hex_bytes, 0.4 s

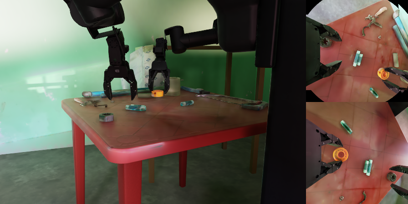R 22 201 1239, -4 94 -34, -99 1 13, 58. L -127 190 1006, 2 94 34, 100 0 -7, 82. Camera 257, 0 20 98, 100 0 0

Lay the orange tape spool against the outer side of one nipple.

99495E8B77847FD937D8E65270573A8867F668C3D3
